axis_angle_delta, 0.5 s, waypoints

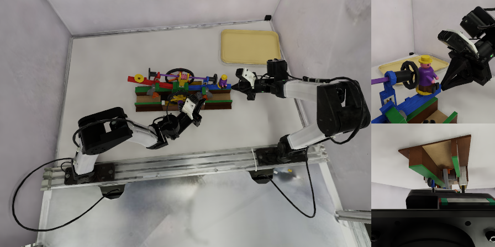R 304 -240 93, 33 80 -51, -92 38 1, 0. L 217 -90 160, 64 -77 5, -77 -64 0, 0. Camera -145 5 885, 36 -2 -93, -9 -100 -2

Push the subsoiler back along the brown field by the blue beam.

right position: 0.4 1.8 0.4; rotation: -0.70 -0.68 -0.21 0.5
left position: 0.0 0.0 0.0; rotation: 0.14 0.10 -0.98 0.3
